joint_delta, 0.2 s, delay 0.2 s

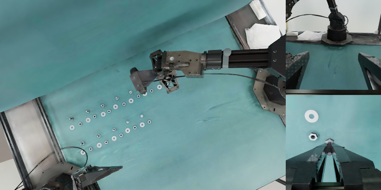R joints -31 31 -7 0 67 -31, 238 -62 51, -1 -4 -100, 100 1 -1, 3. L joints 1 -57 69 -2 -15 1, 8 183 307, 3 -100 3, -100 -3 1, 62. Camera 136 75 760, 10 -5 -99, -42 -91 0

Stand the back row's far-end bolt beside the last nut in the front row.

R501486493498503502497
